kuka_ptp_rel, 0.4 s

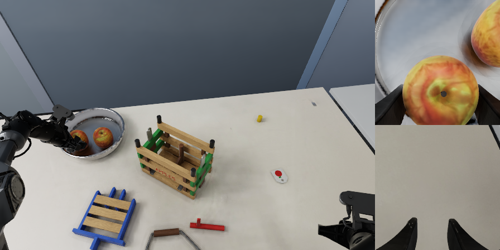R joints 17 41 -22 -40 68 47, 145 -409 139, 39 -46 -79, -41 -86 30, 28. L joints 19 142 -115 -28 54 64, 562 351 43, 40 -31 -86, -61 -80 0, 66. Camera 0 7 746, 65 -7 -76, -10 -99 0

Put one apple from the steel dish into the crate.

R: GRIP(27.9)
L: PTP_REL {A1 -0.37, A2 -4.44, A3 -1.48, A4 2.25, A5 4.08, A6 -4.37}
L: GRIP(55.3)
